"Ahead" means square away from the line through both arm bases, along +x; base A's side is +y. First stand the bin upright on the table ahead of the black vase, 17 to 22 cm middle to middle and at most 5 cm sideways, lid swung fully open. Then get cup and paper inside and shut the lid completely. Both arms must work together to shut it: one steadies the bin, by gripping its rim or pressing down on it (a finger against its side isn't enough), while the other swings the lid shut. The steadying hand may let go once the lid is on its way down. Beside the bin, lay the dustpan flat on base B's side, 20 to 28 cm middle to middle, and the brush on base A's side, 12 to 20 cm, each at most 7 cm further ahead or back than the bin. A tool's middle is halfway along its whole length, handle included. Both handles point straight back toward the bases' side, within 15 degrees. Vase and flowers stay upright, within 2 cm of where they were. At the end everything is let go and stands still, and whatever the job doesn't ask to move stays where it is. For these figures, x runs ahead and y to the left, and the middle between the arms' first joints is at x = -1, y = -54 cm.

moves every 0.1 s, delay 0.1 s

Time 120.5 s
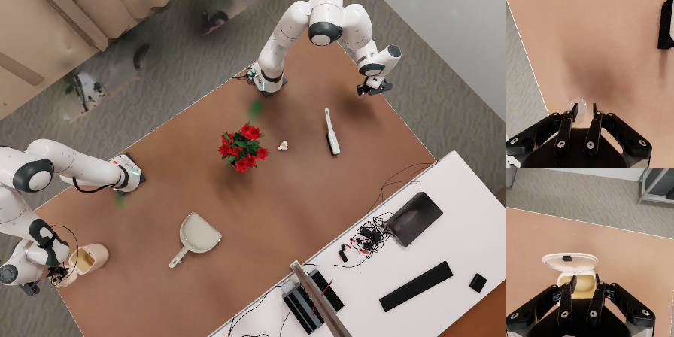C582 R265823177484597483425499566045e309698283 L664848413503599489404500471037e570709427

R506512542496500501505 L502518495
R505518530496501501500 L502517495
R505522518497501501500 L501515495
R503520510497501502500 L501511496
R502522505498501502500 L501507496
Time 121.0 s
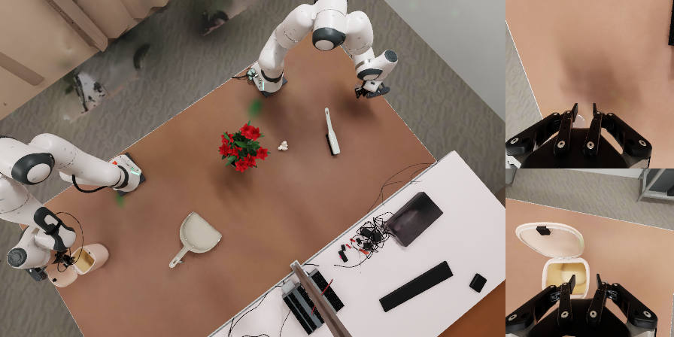C582 R266829188484597481424500565050e309697289 L664855412503599490404500471037e574712424

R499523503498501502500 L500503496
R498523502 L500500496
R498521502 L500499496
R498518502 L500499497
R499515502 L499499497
